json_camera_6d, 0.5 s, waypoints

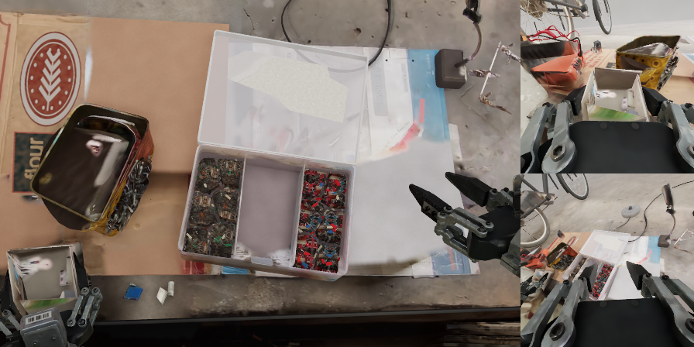R 199 12 678, -48 -47 74, 88 -25 41, 54. L -286 120 782, -33 -77 54, 94 -25 22, 83. Camera 849, 8 -33 -94
{"right": {"position": [0.199, 0.012, 0.678], "rotation": [0.007, -0.847, -0.532, 0.879, -0.249, 0.407], "gripper": 0.054}, "left": {"position": [-0.286, 0.120, 0.782], "rotation": [0.032, -0.581, -0.813, 0.943, -0.251, 0.217], "gripper": 0.083}}

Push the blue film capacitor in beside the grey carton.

{"right": {"position": [0.134, 0.032, 0.682], "rotation": [-0.106, -0.818, -0.566, 0.828, -0.387, 0.405], "gripper": 0.000}, "left": {"position": [-0.276, 0.146, 0.772], "rotation": [0.022, -0.615, -0.788, 0.950, -0.234, 0.209], "gripper": 0.076}}
